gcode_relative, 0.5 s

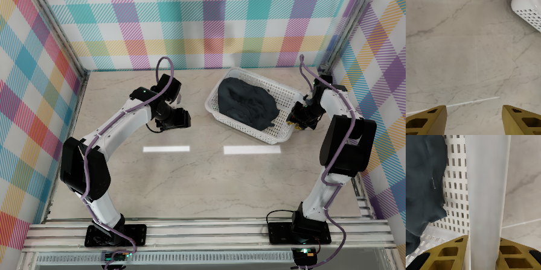R 390 -334 84, 18 30 -94, -44 -83 -35, 12. L 344 92 164, 25 -27 -93, -4 -96 27, 46. Camera -172 -2 965, 51 1 -86, -1 -100 -2

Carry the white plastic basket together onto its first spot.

T1 G91 G1 X-9.1 Y5.9 Z-0.3 A0.3 B0.0 C11.1 S0.0
T2 G91 G1 X-3.5 Y-25.2 Z-7.0 A-1.7 B5.2 C-1.4 S45.6
